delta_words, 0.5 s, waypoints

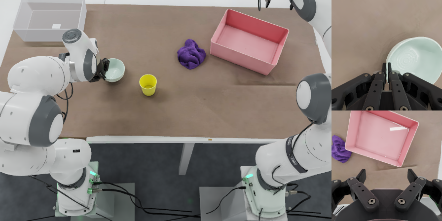R 434 761 820, 1 100 6, 99 0 -13, 88. L -278 1072 706, 11 98 15, 64 -19 75, 6. Camera 1121, 1 89 45, 100 -1 0

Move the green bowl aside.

L left 1 down 12 away 2 ccw 1 close 2
